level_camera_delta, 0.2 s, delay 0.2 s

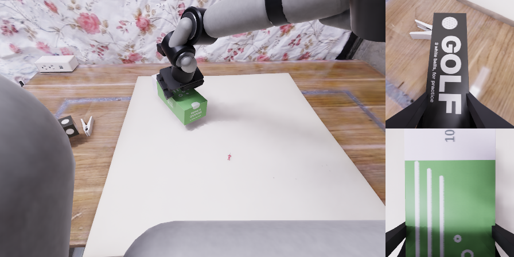R -48 339 480, -23 90 37, 84 -1 54, 69. L -408 355 310, 59 70 41, 57 0 -82, 35. Base. Camera 425, 0 72 69, 100 0 0

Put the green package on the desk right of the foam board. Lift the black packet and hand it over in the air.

R498496499500500501492 L500498500500500500492 B500500500
